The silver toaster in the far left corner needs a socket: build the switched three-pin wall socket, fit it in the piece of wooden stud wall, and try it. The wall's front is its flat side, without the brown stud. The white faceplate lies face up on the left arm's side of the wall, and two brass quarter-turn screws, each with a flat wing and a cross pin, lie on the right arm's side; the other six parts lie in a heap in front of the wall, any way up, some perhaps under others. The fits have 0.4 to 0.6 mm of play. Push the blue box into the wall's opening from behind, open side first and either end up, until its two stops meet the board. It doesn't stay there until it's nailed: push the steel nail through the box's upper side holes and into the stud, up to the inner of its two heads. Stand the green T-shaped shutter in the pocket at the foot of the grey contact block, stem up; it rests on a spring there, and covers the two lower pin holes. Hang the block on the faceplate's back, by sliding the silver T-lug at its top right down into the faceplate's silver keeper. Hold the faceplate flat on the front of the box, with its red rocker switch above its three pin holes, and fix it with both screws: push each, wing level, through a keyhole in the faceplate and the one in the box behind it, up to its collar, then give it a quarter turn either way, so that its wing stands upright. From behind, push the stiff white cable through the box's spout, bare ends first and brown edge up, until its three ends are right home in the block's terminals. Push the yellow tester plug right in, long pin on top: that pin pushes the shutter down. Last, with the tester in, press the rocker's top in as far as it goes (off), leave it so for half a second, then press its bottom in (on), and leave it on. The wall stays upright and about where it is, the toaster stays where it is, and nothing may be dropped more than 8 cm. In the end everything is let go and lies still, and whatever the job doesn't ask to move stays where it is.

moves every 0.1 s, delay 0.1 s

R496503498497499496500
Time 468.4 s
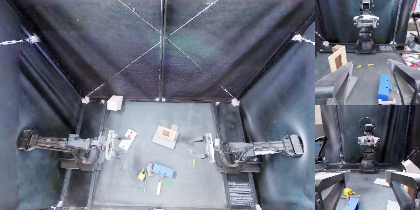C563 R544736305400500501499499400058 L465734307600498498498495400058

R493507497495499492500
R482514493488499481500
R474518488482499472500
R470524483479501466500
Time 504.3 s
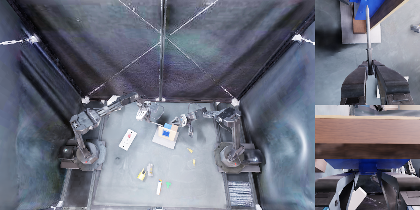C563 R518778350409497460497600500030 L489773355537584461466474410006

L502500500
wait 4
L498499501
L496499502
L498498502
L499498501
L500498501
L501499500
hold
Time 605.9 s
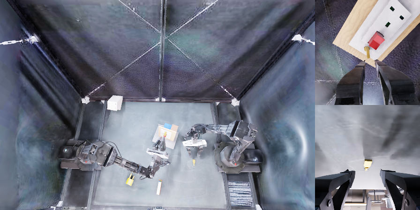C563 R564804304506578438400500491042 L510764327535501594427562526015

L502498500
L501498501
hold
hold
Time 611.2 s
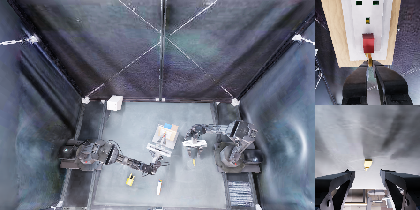C563 R563804304506578438400501491042 L513763331534499594406500534004

R501504497500503500500
R502508494500506500500
R502513490500509500500
R502516488500511500500
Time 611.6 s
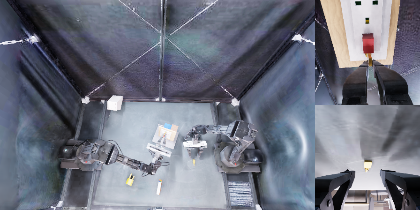C563 R564806303503578438400501495042 L513763331534499594406498534004

R501515488500507500500
R501513490
R500509493
R501506495
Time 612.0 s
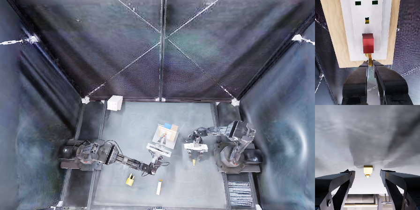C563 R564811300498578438400501504042 L513763331534499594406498534004

R501503497
R501502498
R501501498
R502501498
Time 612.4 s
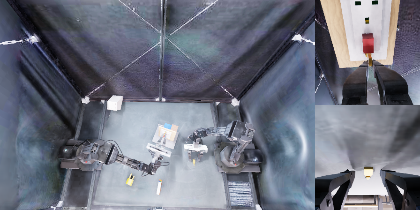C563 R564812299498578438400501504042 L513763331534499594406498534004

R502501499
hold
hold
hold
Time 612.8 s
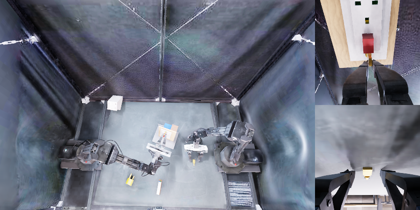C563 R564812299499578438400501503042 L513763331534499594406498534004

R500501500
R500502500
hold
hold
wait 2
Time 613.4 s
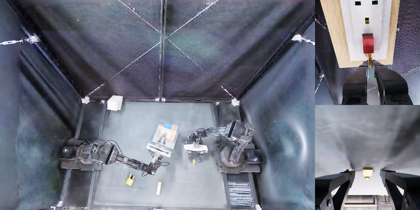C563 R564812298498578438400500503042 L513763331534499594406498534004

R500501500501500500460
R500501500501500500460
R501501500500500499473
R502501500500500499485
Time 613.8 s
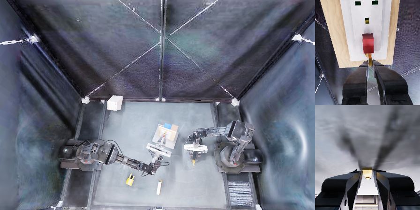C563 R564812298497578438400500504016 L513763331534499594406498534004

R502501500500500499485
R502501500500500499485
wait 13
L500500500500500500516
L500501500500500500516
L500501499500501500513
L500501500
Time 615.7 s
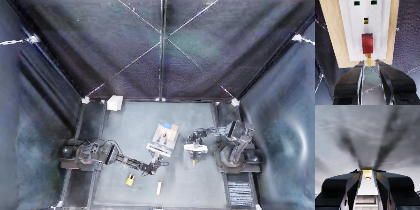C563 R564812298498578438400500504015 L513763331534499594406498534018

hold
hold
hold
R501498500 L499499496
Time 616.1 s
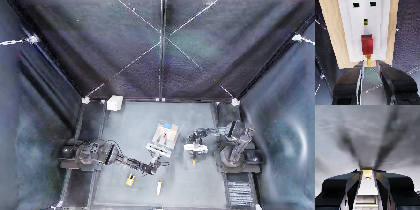C563 R564812298498578438400500504015 L513764331534499594406497534019

R501495500 L498499493
R501483500 L491501485496501498500
R499472500 L484503477493503497500
R496464495504489504490 L472510481480509493538
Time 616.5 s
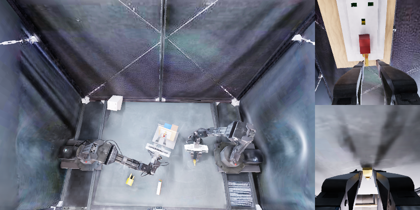C563 R565810298500578438400503503015 L511763330534501594406500534019

R495462490508477506490 L462518491468514489538
R490471485512463508490 L456526508459514487525
R487480484513456510490 L454533517455513487506
R482487487513452510490 L460535526454510489500
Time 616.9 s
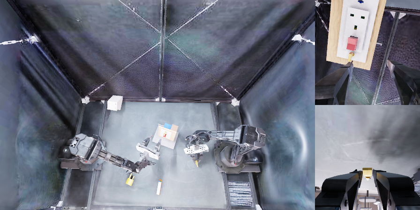C563 R565800295514584448404499472015 L498768328550529581414530543057

R477488492513450511490 L467535531454509490500
R471490500511450509490 L478535530457507492500
R466490507509450508490 L485535527459506494500
R459490516508450506490 L494534524460506495500
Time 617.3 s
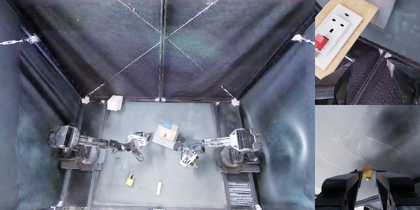C563 R559798292530592475439498421015 L487777339564557552425561526057

R455489521507450504490 L501532522459505495500
R450488527506450502490 L510529519458507495500
R448488529505450500490 L519527516457510494500
R446487531505450498490 L529524507456515493500
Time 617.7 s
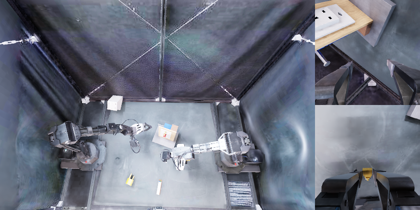C563 R545797300535593503499503400015 L487786348571568516431573499057

R445486532505451497490 L534521500456518491500
R444485532505451496490 L534518492461520492500
R443485532505451496490 L532515489467519492500
R443485532505451495490 L524511490476514494500
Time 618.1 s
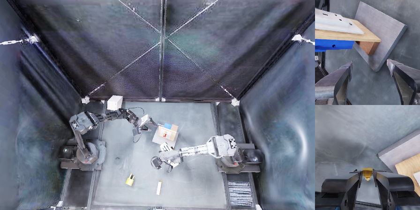C563 R528795311532590529559505420015 L497792349576558469435573478057

R443484533506451494490 L518507492483509496500
R459488529505465496490 L510504496490504498500
R474491527503478498490 L506503499494501499500
R487493521501490501490 L504503500496500500500
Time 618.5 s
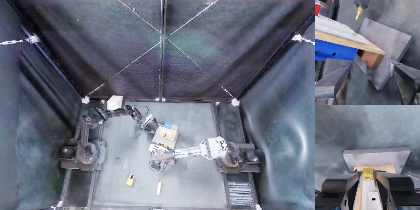C563 R513794321520585548592499462015 L501794346573548452436572474057

R493493517500497503490 L504502501497499500500
R496492511500501503490 L504503501
R498492506 L503501501
R498491504 L502501500
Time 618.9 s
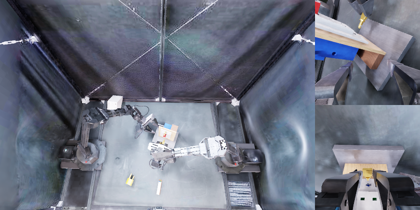C563 R511795325518585550595499468015 L502794347573547451436571472057

R498492503
R498492503
R498492503
R498492503
R497491503
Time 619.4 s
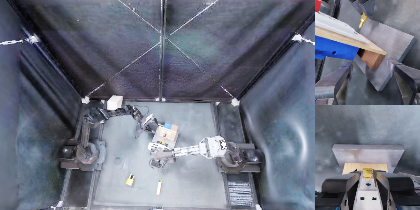C563 R511795325518585550595499467015 L502795347574547451436571471057

R497492501
R498494500
R498497499
R499499499
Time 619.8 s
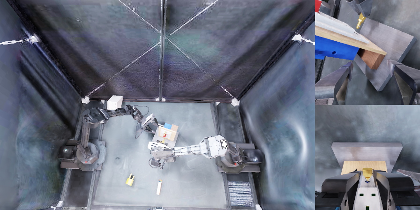C563 R511793326517585550594501467015 L502795347574547451436571471057

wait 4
R501502500500501500490
R501502501499503500490
R502502503499503500490
R502502505500503500490
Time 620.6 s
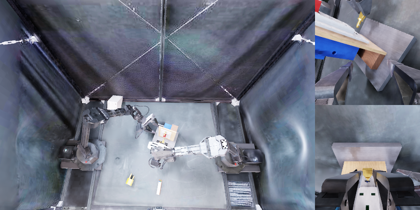C563 R511793326517586549594501466015 L502795347574547451436571471057

R502502506
R502502505
R502502503
R502502503
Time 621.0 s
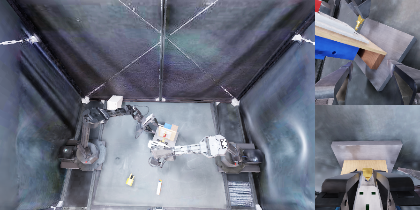C563 R511793327518586548594501465015 L502795347574547451436571471057

R502502502
R502502502
R502502502
R502502501
R502502501
R502502500
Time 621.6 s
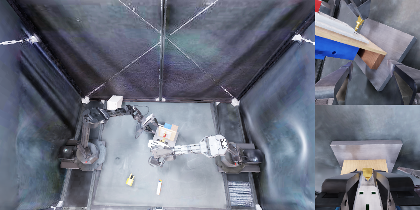C563 R511793327518586548593501464015 L502795347574547451436571471057

R501502500
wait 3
R500501499
R499500497
R499502496
R498503494499500500490
R499503497
R500501500
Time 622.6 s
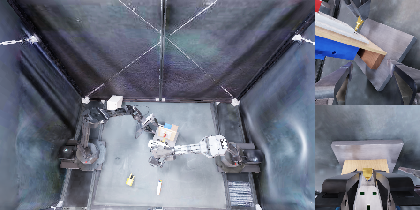C563 R511793327518586548593501463015 L502795347574547451436571471057

R500502501
R500501502
hold
hold
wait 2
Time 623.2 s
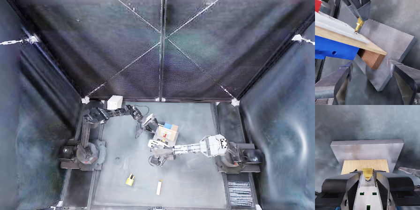C563 R511793328518586548593501463015 L502795347574547451436571471057

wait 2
R501501500
R501501501
R501500503
R502500504
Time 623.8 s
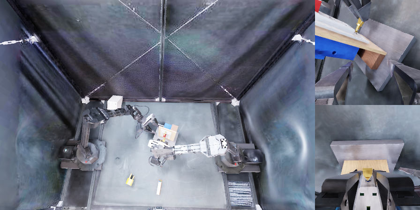C563 R512794328518586548593501463015 L502795347574547451436571471057

R502500504
R502499503
R502499504499501501490
R501499504
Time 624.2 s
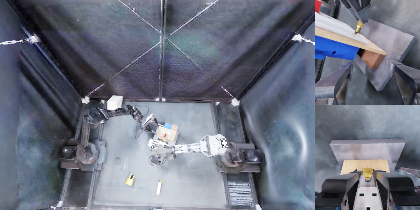C563 R512794328518586548593501464015 L502795347574547451436571471057

R502499504
R502499504
R502499504
R501499504
R502499504
R502500504
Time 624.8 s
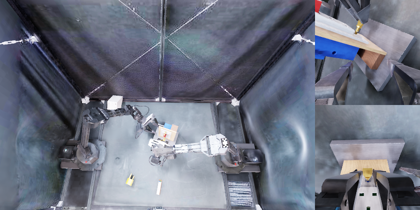C563 R512794329518587547593501463015 L502795347574547451436571471057

R501500503
R501500502
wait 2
R500500500
hold
R499500496
R498501494501499499490
R497501491
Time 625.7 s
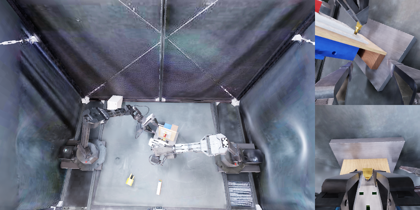C563 R512794329518587547593501463015 L502795347574547451436571471057

R496502489
R494502488
R494501487
R494502488
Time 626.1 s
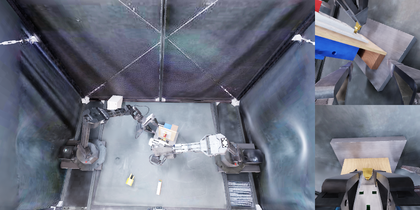C563 R513794329519586547593500462015 L502795347574547451436571471057

R494502488
R494501488
R494501488
R494501488
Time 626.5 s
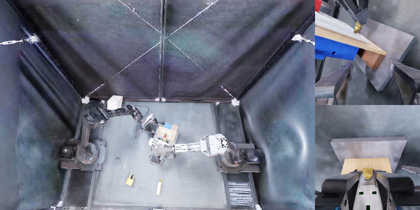C563 R513794329520586547592500462015 L502795347574547451436571471057

R495501489
R497501493
R498500497
hold
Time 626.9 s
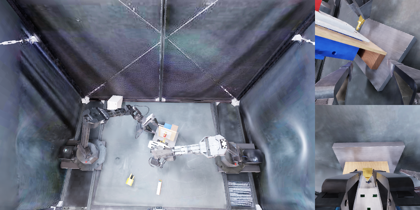C563 R512794326519586548593500464015 L502795347574547451436571471057

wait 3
R499499499499500501490
R499498499
R500498500498500501490
R501498502
R501497504
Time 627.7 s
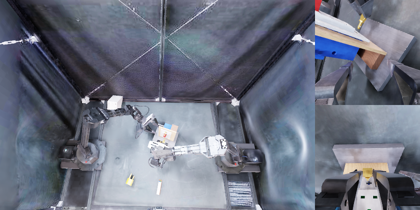C563 R511794326518586547593500463015 L502795347574547451436571471057

R502496506
R503496506
R503496505
R503496505
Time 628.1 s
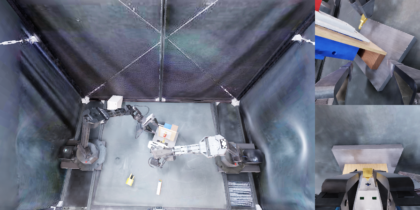C563 R511795326517587546593501464015 L502795347574547451436571471057

R503496505
R503496505
R503497504
R502498502
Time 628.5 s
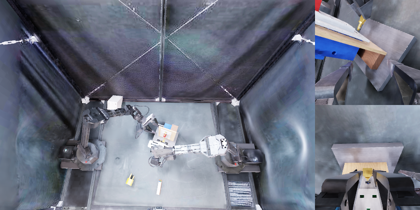C563 R511794327518587546593501464015 L502795347574547451436571471057

hold
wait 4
R500500501
R501501502
R502501503
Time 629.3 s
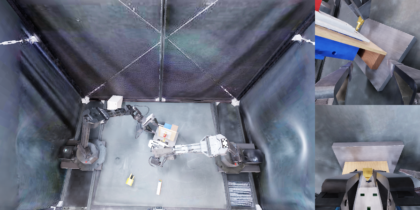C563 R512794327517587546593501464015 L502795347574547451436571471057

R502500504
R501499504
R501500504
R501500504
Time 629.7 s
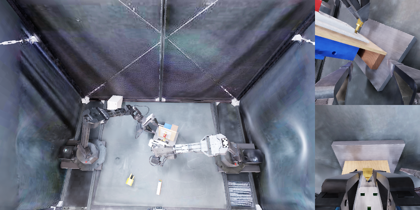C563 R512794328518587546593500464015 L502795347574547451436571471057

R501500503
R501500503
R501501502
R501500502
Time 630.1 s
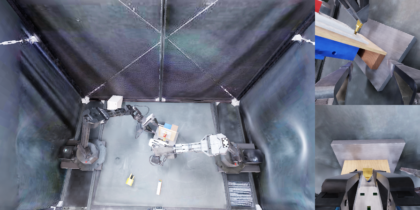C563 R512794328517587546593500464015 L502795347574547451436571471057

R501501502
R501501502
R501500502
R501500502
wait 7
R500500500
R499501498
R498501495
R498501494501500499490
R497501492
R496502492
R495503491
R494502490
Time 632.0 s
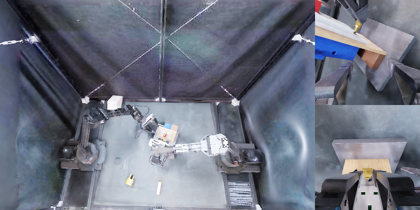C563 R513793328519587546593500463015 L502795347574547451436571471057

R495502491
R495503491
R494502491
R495502491
R496502491
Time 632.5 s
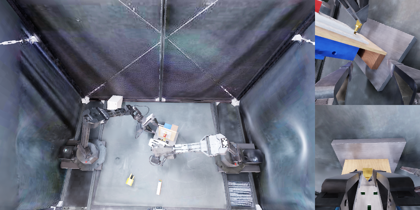C563 R512794328519586547593500463016 L502795347574547451436571471057

R498502493
R498502496
R499501498
hold
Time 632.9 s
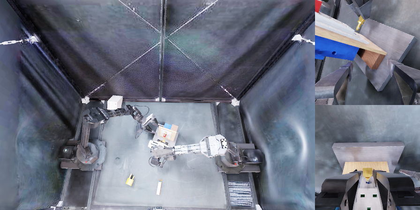C563 R512794326518586547593500464016 L502795347574547451436571471057

hold
R500500500501500501490
R501500500502500503490
R502500501503500503490
R504499503502500503490
R503496504
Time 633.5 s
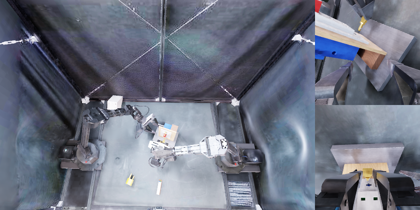C563 R511795326516586548593503463016 L502795347574547451436571471057

R503496505
R503496505
R503496505
R503495504
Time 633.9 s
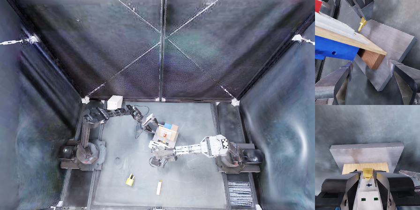C563 R512795327515586549593504464016 L502795347574547451436571471057

R503496504
R503496504
R503496504
R502497503
R501498503
R501499503
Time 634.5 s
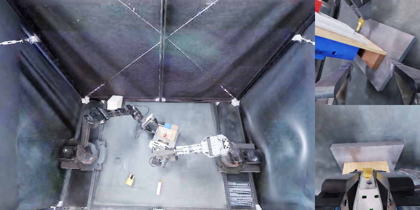C563 R512794327515586549593505464016 L502795347574547451436571471057

R501500502
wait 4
R501500500
R501500501
R501500502
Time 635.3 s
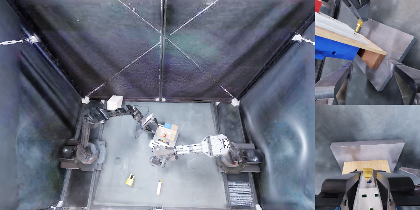C563 R512794328515586549593505463016 L502795347574547451436571471057

R501500504
R501500504
R501500504
R501500504
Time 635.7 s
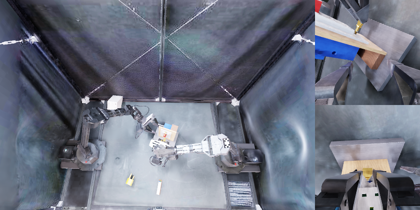C563 R513794328515586549593505463016 L502795347574547451436571471057

R502500505
R502500506
R502500506
R502500506
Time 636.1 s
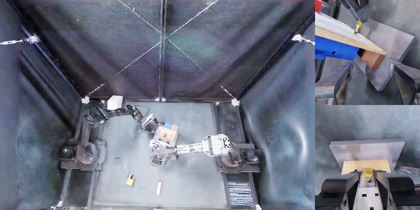C563 R513794328514586549593505464016 L502795347574547451436571471057

R502500507
R502500507
R502500506
R501500506
R501500506
R501500505
R502501505
R501500505
R501500505
R501500505
R501500504
R501500504
R501500504
R501500504
R501500504
R501500503
R500500502
R499500499
R498500497501500500490
R497500494
R496500491501500501490
R496500491
R495501490
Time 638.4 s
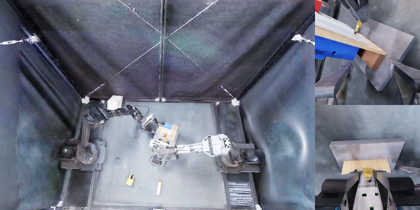C563 R513794328514586549593506464016 L502795347574547451436571471057

R496501490
R496501490
R496501490
R496501490
R496501490
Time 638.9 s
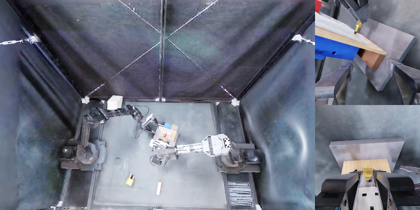C563 R513794328514586549593506463016 L502795347574547451436571471057

R496501491
R496502490
R497503490
R498502491
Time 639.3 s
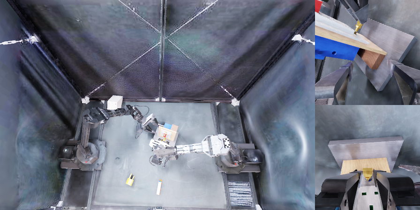C563 R512794329514586550593506463016 L502795347574547451436571471057

R498501493
R499501495
R500501497
hold
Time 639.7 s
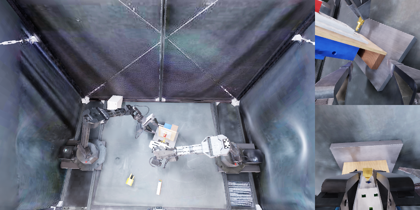C563 R512794327514586550593506464016 L502795347574547451436571471057

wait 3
R500500500500500499490
R499500501499500497490
R499499501498500494490
R498498502497501491490
R500497505497501493490
